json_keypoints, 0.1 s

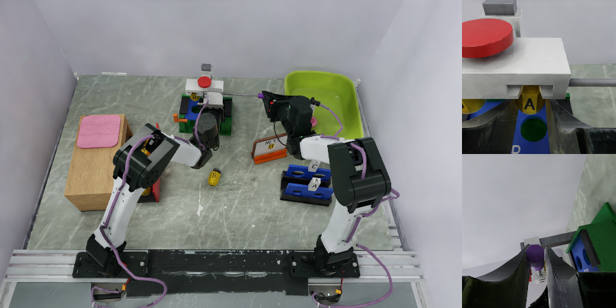R 500 -149 180, 96 20 -21, -22 1 -98, 16. L 522 22 137, 99 -6 11, -6 -100 2, 30. Camera -178 0 946, 51 -3 -86, -1 -100 4
{"right": {"points": [385.7, -172.4, 205.2, 504.4, -148.9, 197.0, 496.5, -148.5, 162.0]}, "left": {"points": [402.9, 29.5, 123.9, 520.3, -2.9, 137.5, 523.5, 47.5, 136.8]}}

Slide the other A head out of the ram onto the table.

{"right": {"points": [385.7, -172.3, 205.2, 503.7, -148.8, 193.7, 497.2, -148.5, 165.3]}, "left": {"points": [375.5, 32.4, 125.1, 494.3, 16.7, 136.3, 495.3, 36.7, 136.4]}}
